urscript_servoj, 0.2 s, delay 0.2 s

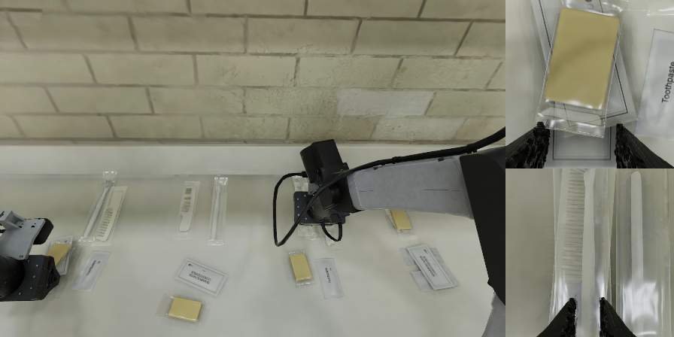R joints 17 107 60 -15 7 16, 408 -126 18, 48 1 -88, -1 -100 -2, 17. L joints 41 86 43 -29 15 38, 250 391 33, 39 0 -92, 2 -100 1, 45. Camera 3 33 548, 73 -4 -69, -3 -100 3
servoj([0.3019, 1.8689, 1.0439, -0.2564, 0.1275, 0.2802]) # right
rq_move(209) # right
servoj([0.7199, 1.5017, 0.7532, -0.5059, 0.2533, 0.6547]) # left
rq_move(134) # left

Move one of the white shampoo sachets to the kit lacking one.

rq_move(251) # right
servoj([0.7477, 1.4491, 0.8169, -0.7858, 0.1333, 0.6908]) # left
rq_move(148) # left
